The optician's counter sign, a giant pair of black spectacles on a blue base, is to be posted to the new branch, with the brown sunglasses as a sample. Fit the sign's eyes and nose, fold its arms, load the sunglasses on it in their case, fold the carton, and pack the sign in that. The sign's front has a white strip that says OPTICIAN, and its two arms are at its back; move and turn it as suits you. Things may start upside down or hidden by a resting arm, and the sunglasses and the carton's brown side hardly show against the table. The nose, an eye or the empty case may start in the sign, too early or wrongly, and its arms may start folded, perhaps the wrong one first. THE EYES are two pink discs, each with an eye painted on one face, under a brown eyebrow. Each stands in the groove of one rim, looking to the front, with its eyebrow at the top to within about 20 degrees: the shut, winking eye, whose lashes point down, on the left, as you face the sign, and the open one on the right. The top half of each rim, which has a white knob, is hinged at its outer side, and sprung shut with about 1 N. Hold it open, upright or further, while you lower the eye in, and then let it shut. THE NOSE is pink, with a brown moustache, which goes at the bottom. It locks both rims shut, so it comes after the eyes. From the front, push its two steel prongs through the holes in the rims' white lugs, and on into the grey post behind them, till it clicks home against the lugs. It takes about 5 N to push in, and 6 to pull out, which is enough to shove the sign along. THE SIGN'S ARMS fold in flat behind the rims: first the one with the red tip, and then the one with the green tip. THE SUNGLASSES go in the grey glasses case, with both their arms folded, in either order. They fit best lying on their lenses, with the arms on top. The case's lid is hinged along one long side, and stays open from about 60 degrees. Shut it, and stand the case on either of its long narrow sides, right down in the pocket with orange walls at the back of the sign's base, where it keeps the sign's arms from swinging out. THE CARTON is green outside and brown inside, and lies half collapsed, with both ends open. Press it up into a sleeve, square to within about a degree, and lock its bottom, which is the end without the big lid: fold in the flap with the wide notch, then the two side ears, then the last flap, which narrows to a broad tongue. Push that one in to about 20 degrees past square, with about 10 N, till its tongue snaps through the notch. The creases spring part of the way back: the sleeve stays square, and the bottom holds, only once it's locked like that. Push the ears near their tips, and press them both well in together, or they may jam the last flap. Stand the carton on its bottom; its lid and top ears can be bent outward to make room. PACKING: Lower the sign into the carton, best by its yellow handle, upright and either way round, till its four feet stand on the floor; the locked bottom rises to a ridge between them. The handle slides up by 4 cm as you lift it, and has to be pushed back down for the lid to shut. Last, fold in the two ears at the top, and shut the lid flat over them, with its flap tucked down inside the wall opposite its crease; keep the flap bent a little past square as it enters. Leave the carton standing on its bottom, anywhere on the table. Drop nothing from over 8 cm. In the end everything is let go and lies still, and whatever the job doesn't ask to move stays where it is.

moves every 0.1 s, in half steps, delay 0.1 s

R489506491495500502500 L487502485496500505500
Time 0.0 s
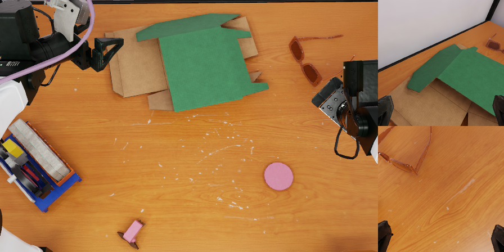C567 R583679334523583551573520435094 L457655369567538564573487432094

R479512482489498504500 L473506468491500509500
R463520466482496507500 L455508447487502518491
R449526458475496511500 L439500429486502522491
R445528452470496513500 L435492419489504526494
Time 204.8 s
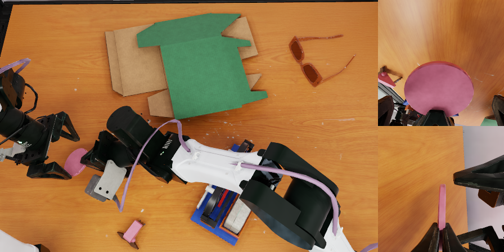C567 R441690308413549501452414517006 L436690309550585485500518598092

L487480490
L493494486495504502500
L496498489
L494500493
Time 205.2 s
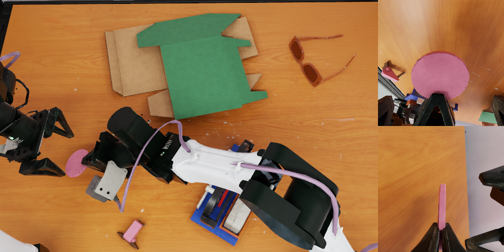C567 R441691307413549501452414518006 L434686310551585485499518598092

R500496500 L493500495
R500496500 L493500495
R500496500 L493500495
L493500497
L493500497
R500496500 L493500497
R500496500 L493500497
L495500498
L495500498
L494500499
R505494493496506500500 L495500498
R509492489489512500500 L494500499
R519484478480524500500 L493500497
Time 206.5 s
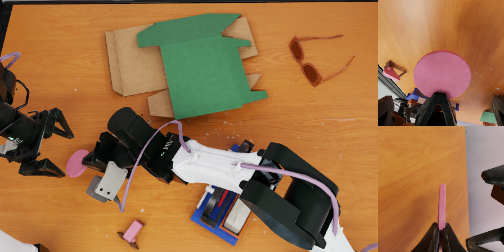C567 R442691307413549501452414517006 L434685309551585484500519598092

R521472472473536501500 L494500499
R525462469470544504500 L494500499
R525458474467550505500 L494500499
R525462478464554506500 L494500499
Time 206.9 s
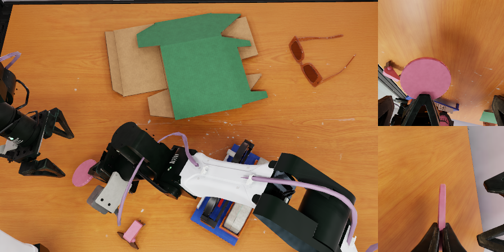C567 R446691302415553506451418530006 L434685309551585484500519598092

R528470482463556505500 L492500499
R530474482462556503500 L495500498
R532478481462556503500 L496500498
R535480480460556502500 L503500497505506498500
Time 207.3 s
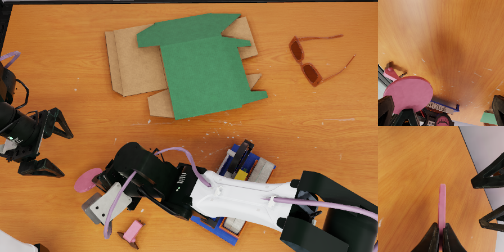C567 R450685295417554518462424554006 L433685309550585484500519598092

R540486478459556499500 L511500496511510494500
R540490478458558497500 L524498495523518488495
R543494477458558497500 L538498493532526481495
R545496476459558495500 L547494492544530476493
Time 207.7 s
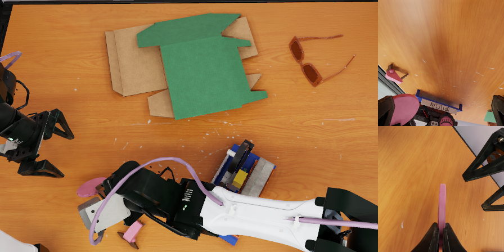C567 R454680289422556526477435572006 L434686309551584484505516599090

R547498477459558495500 L554488497550532472500
R549498478459558495500 L556488501552534471494
R547496477460558496500 L557488504552534471500
R545490478460560496500 L557490504553534469494
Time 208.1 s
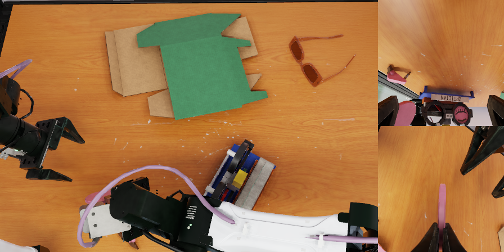C567 R459678284429562532492447584006 L439685307557581489518501598083

R541482477462560496500 L557488504555534470500
R538472479463560499500 L557486505556534468494
R540470478465560500500 L558486506558534469500
R543472477465560500500 L558484506556534468494
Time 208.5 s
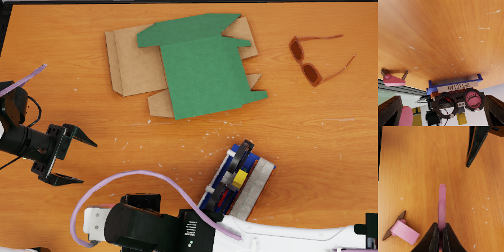C567 R465678278439571536510462592006 L446685305565575495531479593077

R545474478466560498500 L559484504556534468500
R545476476464560497500 L557482504556534468494
R545476476464560497500 L558482502557534466500
R548476475467560496500 L558482502558534467494
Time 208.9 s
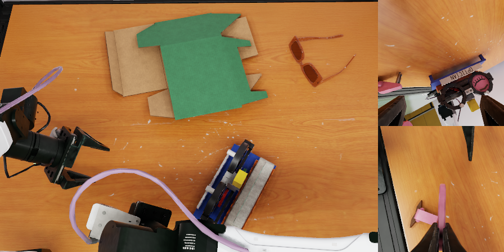C567 R469674273448577537532478592006 L453685304574568498541458581070

R549476474467558496500 L558480502559534465500
R550476472468558494500 L558478502559534465494
R550478472468558494500 L558476502559534465500
R550478472468558494500 L556476501560534463495
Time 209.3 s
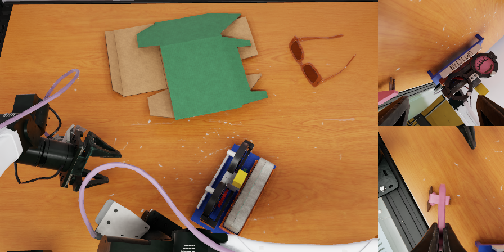C567 R475670267458584534555494583006 L461685303582557498546436562062

R549482469466558494500 L557476499558534462500
R550486465464556493500 L555476498558534462494
R549486463462556492500 L555476498558534462500
R548488460463554490500 L556478496556534462494
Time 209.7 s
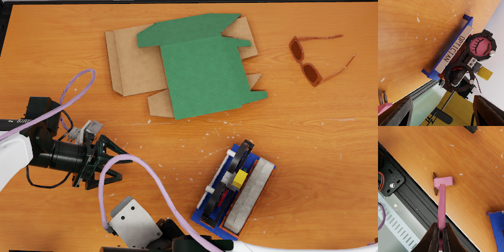C567 R480666262466589530573506568006 L468683302588548495546420539056

R548488460463554490500 L554482496555534461500
R548488460464554488500 L555482494552534462494
R548490460464554488500 L553482493553534460500
R550490461464554488500 L552480492555534461494
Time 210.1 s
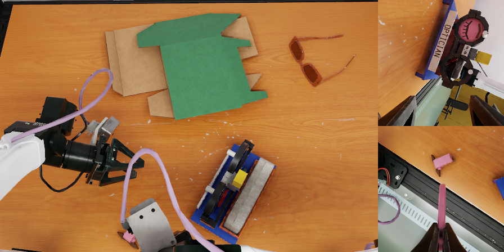C567 R486663256472594521587515548006 L475683301592538490539409514049

R549490463465554489500 L552480490555534461500
R556494477468556488500 L551480490553534460494
R561492492473558488500 L551478490554534458500
R571496518479558488500 L550476491554534458494
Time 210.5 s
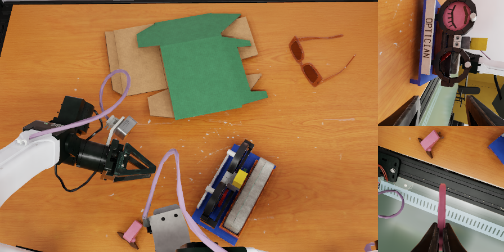C567 R491662251479597512595518524006 L482683299594530481528405491042

R581508540483560484500 L551472494556534457500
R589524561489560480500 L549466498556534457494
R591534566491558476500 L547466497554532458500
R575532553494546478500 L537468496545526463500
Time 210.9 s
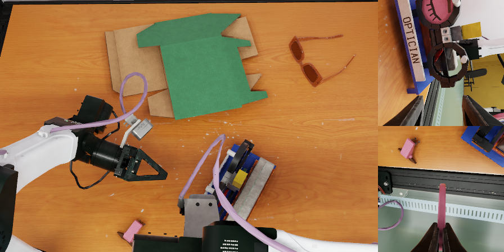C567 R499661255482598509598518500006 L487683297593524472516405472037

R573532552494544478500 L535470491540524465500
R572530554494542478500 L533472489538524464500
R570528549496538479500 L533474490533522469500
R569526548496538479500 L531474490531522470495
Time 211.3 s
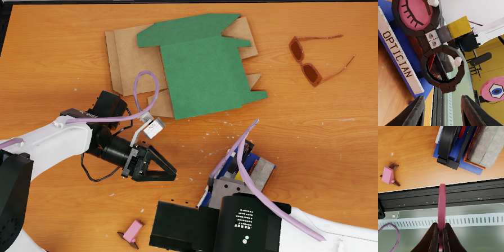C567 R509665265490599509596512476006 L493682297591520463499413451034

R562522538496532481500 L526474490526518470495
R559522535496530481500 L524474491524516471495
R555522533496528481500 L520478489520514474500
R550520524496524481500 L517476492517512477500
